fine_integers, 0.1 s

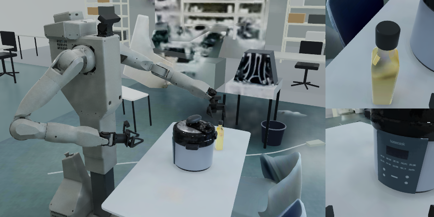R 337 -74 177, 70 69 -14, 70 -71 -1, 83. L 697 402 201, 44 -79 -42, -88 -48 -1, 89. Base. Camera 1124 -1586 984, -36 87 -34, 92 39 0
33671,-7353,17730,-19068,-7756,-16470,8307,69722,40207,20055,19527,-11663,12502,8918,0,0,0

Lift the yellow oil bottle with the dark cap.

33665,-7348,17751,-19066,-7751,-16467,8463,69511,39543,17491,19459,-11590,12446,9000,0,0,0
